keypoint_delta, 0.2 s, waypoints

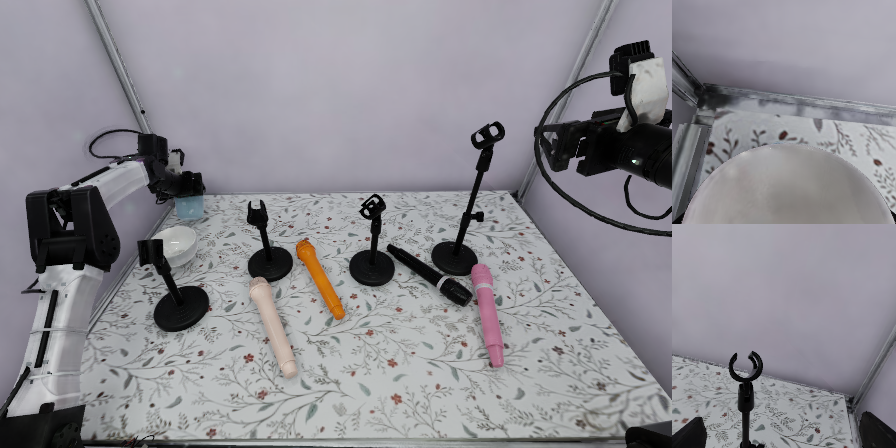R 352 184 443, -17 11 98, 97 -15 18, 92. L -454 506 771, -1 71 71, 99 -8 9, 81. Camera 579, -1 64 77, 100 1 0

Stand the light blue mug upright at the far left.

R500500500 L500490498495478516508475523
